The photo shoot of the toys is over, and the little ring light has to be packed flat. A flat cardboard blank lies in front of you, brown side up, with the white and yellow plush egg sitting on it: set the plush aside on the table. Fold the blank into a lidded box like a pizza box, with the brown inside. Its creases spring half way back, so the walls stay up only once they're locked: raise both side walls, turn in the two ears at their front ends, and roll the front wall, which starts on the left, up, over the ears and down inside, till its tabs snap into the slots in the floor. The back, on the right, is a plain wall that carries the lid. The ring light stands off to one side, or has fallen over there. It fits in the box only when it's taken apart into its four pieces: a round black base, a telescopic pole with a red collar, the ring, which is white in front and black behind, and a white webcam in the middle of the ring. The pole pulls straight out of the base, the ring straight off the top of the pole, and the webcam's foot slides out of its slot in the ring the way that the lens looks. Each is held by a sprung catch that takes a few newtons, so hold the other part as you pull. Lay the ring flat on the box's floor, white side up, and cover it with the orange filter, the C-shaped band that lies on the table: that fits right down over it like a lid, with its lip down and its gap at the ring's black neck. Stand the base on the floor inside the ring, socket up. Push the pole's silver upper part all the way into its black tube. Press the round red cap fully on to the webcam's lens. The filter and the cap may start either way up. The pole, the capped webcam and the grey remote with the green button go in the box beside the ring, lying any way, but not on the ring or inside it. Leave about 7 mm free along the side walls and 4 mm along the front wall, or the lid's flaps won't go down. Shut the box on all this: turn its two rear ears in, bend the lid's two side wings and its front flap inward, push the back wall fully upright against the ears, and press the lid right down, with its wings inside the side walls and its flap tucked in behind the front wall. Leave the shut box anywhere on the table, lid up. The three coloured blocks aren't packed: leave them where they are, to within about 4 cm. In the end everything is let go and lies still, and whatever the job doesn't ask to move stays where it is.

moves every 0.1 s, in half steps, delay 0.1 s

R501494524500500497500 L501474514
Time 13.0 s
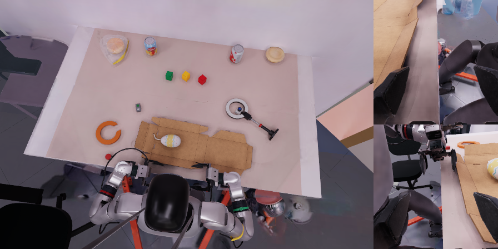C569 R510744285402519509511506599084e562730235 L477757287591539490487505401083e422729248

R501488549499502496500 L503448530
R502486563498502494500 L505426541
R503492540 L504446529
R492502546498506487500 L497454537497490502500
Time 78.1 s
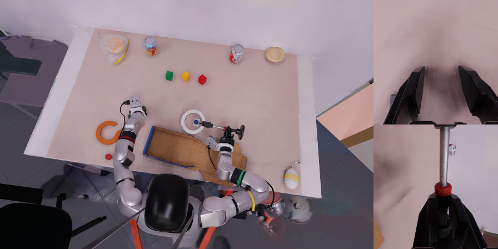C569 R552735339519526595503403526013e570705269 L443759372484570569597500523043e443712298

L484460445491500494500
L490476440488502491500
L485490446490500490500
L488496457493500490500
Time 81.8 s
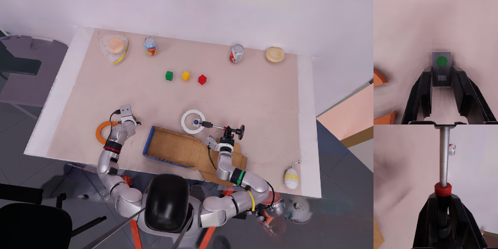C569 R552735339519526595503403526013e570705269 L435760357486578562597498524023e428715288

L521424475499518498490
L539450476499532496490
L545478474500540497490e487500485
L545490474499542498490e489506486
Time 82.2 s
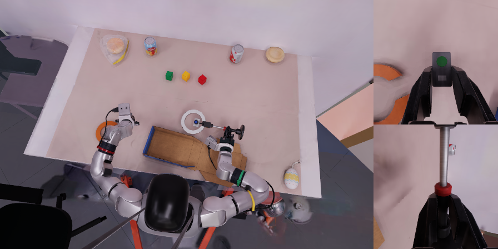C569 R552735339519526595503403526013e570705269 L437748353493578563599499513023e424711286

L544494475500544500490
L539488479503544500490
L537494475501544502490
L537494475501546502490
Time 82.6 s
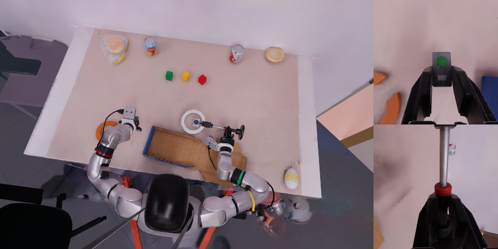C569 R552735339519526595503403526013e570705269 L444747349508578562599497490023e422710283

L538500474498546501490
L537500473498544501490
L537500473498544501490
L537496475501544502490
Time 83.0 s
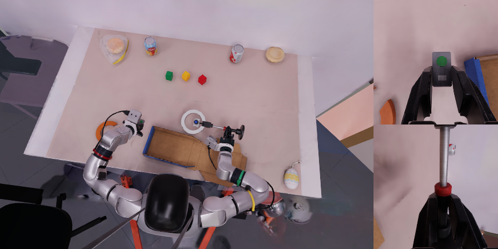C569 R552735339519526595503403526013e570705269 L451746344528578557592497460023e420707282

L539498476501544502490
L538498477501544502490
L539498476501544502490
L539500476501544502490
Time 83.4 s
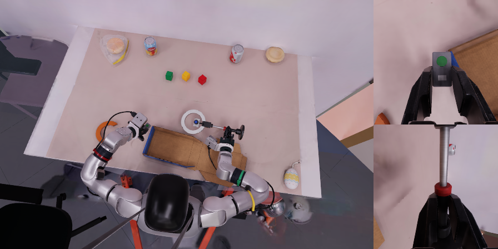C569 R552735339519526595503403526013e570705269 L458745339542577547577497437023e419705281

L544502475501544502490
L545504477501544502490
L548506474501544502490
L553508474500544500490
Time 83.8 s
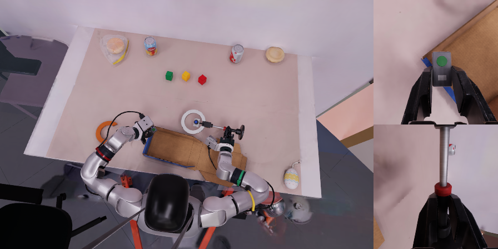C569 R552735339519526595503403526013e570705269 L466745335553577534557497418023e420704283

L555510474502544499490
L558510474502544499490
L558512474501544502490
L559514476501544502490
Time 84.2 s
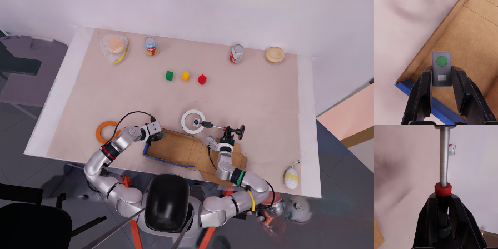C569 R552735339519526595503403526013e570705269 L476746330561577519533497406023e422705286

L561518475501542502490
L561518475500542500490
L558516477500540500490
L547514483501534502490
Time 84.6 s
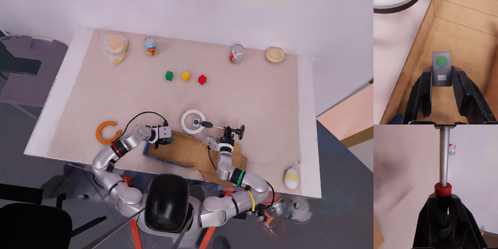C569 R552735339519526595503403526013e570705269 L487748325564576502506497400023e428707291

L539512486501528502490
L522508493501516502490
L521506495501514502490
L519504496501514502490
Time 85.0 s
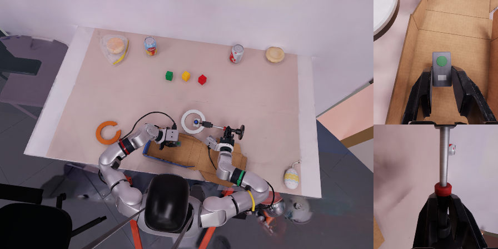C569 R552735339519526595503403526013e570705269 L493750322564577492491497400023e433708294

L524504495500514500490
L518504497500512500490
L518504497500510500490
L518504497502510499490
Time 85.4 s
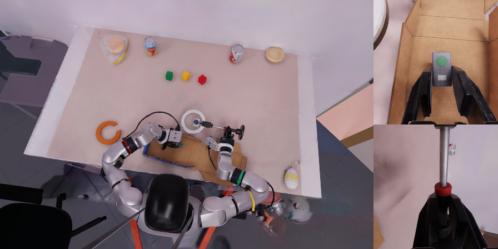C569 R552735339519526595503403526013e570705269 L496750321563577487483497402023e435709296

L518502497502510499490
L515502497502508499490
L510500500
L506500501
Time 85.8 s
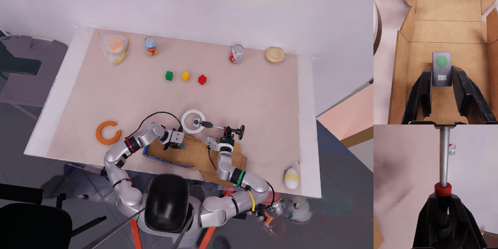C569 R552735339519526595503403526013e570705269 L498751320562577484478497402023e437709297

L504498502
L506498501
L504498502
L504498502
L504498502
hold
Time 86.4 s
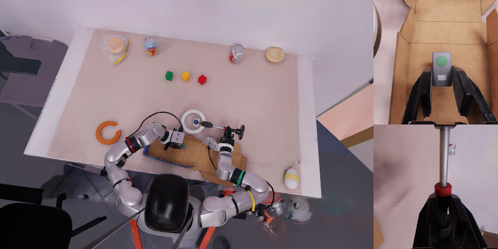C569 R552735339519526595503403526013e570705269 L499751320562577484478497403023e437709297

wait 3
L499504498
L495506496
L495518496
L496526495
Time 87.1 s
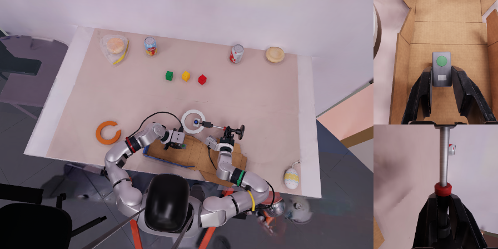C569 R552735339519526595503403526013e570705269 L499751320562577484477497403023e438710297

L499528498
L500524500
L500518500
L499518498
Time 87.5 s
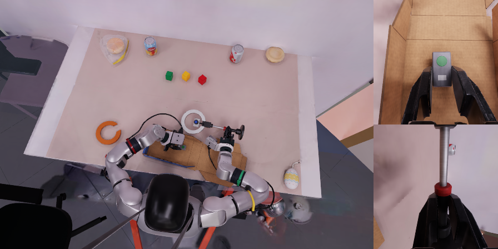C569 R552735339519526595503403526013e570705269 L499755320562577484477498403023e438712296

L499518498
L499520498
L499518498
L498512497
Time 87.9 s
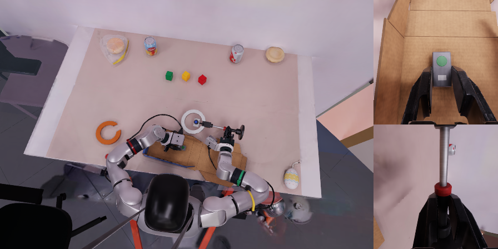C569 R552735339519526595503403526013e570705269 L499758320562577484477498403023e438713296

L499506496
L500504497
L499504496
L499504496
L499502496
L499502496
L499502496
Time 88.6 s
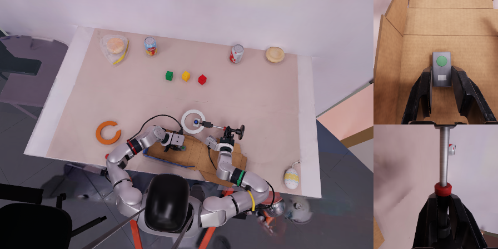C569 R552735339519526595503403526013e570705269 L499759320562577484477498403023e438713296

L497502500
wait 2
L498502501498500501514
L498502501498500501511
L498500501498500501509
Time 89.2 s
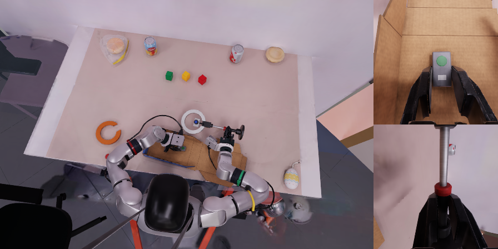C569 R552735339519526595503403526013e570705269 L499759320562577484477498403024e438713296

hold
hold
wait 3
L500458510508498504500
L499418518513498508500
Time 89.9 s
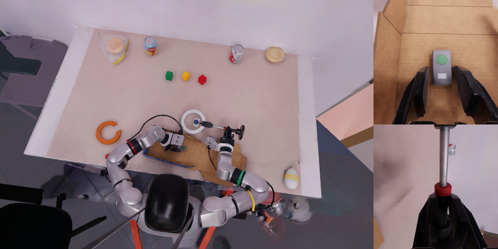C569 R552735339519526595503403526013e570705269 L498758320561577484477497403033e438712296

L497388520517498510500
L496384518516498508500
L500394520514498509500
L506400528516496511500
